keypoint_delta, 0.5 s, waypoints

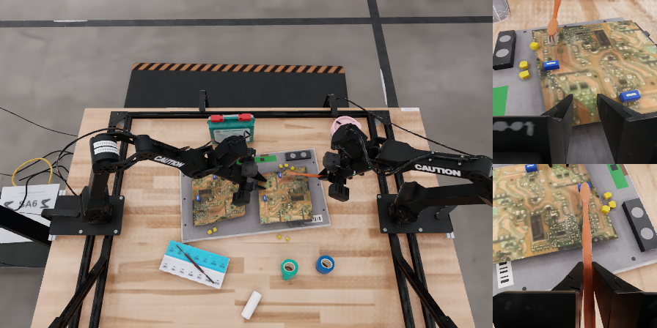R 227 946 395, -54 84 8, 15 0 99, 8. L 44 980 384, 80 59 -10, -12 0 -99, 22. Camera 1027, -1 91 42, 100 1 0

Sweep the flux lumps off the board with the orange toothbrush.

R504519520502501509500500494 L499504499496504502496505502
